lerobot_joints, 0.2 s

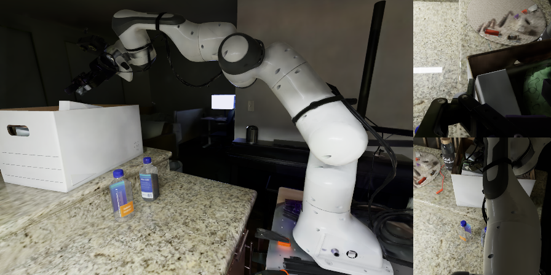R joints -11 39 23 -52 36 102 96, 765 211 428, 11 77 -63, 99 -8 7, 80. Camera 109 525 407, 44 -87 -24, -89 -45 -2
{"j1.pos": -11.0, "j2.pos": 39.1, "j3.pos": 22.6, "j4.pos": -51.9, "j5.pos": 36.0, "j6.pos": 101.6, "j7.pos": 95.7, "grip.pos": 91}

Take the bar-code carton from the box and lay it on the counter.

{"j1.pos": -11.2, "j2.pos": 40.1, "j3.pos": 23.4, "j4.pos": -50.9, "j5.pos": 37.9, "j6.pos": 100.6, "j7.pos": 97.8, "grip.pos": 90}
